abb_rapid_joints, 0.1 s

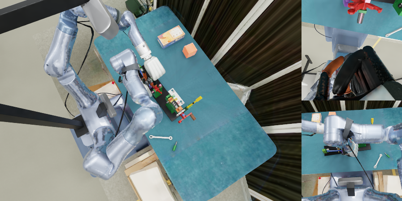R joints 114 -76 57 -76 105 106 8, 315 32 283, 75 45 -47, -1 -71 -70, 31, tips -37 93 115, -59 119 140, -43 77 79, -57 76 66, -73 78 56. L joints -96 -50 16 -82 -52 -59 -245, 333 38 280, -58 -12 -81, 23 -97 -2, 33, tips 14 92 122, 35 127 142, 30 83 80, 44 81 69, 59 84 56. Camera 197 -224 1051, 12 20 -97, 87 -50 0
T_ROB_R: MoveAbsJ [113.6,-75.9,56.8,-75.6,104.7,106.4,7.6], vmax, fine, tool0;
T_ROB_R: g_MoveTo 30.6;
T_ROB_R: Set_thumb [-37.1,92.9,115.4];
T_ROB_R: Set_index [-58.6,119.0,140.1];
T_ROB_R: Set_middle [-42.6,77.1,78.7];
T_ROB_R: Set_ring [-56.9,76.2,66.1];
T_ROB_R: Set_little [-72.6,78.1,56.4];
T_ROB_L: MoveAbsJ [-95.7,-49.7,16.3,-82.0,-52.1,-58.7,-244.7], vmax, fine, tool0;
T_ROB_L: g_MoveTo 33.1;
T_ROB_L: Set_thumb [14.1,92.3,121.5];
T_ROB_L: Set_index [34.8,126.7,142.0];
T_ROB_L: Set_middle [30.0,83.4,79.7];
T_ROB_L: Set_ring [44.4,81.4,69.3];
T_ROB_L: Set_little [58.5,84.3,56.3];

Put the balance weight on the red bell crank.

T_ROB_R: MoveAbsJ [113.6,-75.8,56.8,-75.6,104.7,106.4,7.7], vmax, fine, tool0;
T_ROB_R: g_MoveTo 0.0;
T_ROB_R: Set_thumb [-37.1,92.9,115.5];
T_ROB_L: MoveAbsJ [-96.8,-48.8,16.9,-79.2,-50.7,-60.8,-248.5], vmax, fine, tool0;
T_ROB_L: g_MoveTo 39.0;
T_ROB_L: Set_thumb [14.0,92.6,121.2];
T_ROB_L: Set_index [34.8,126.9,142.0];
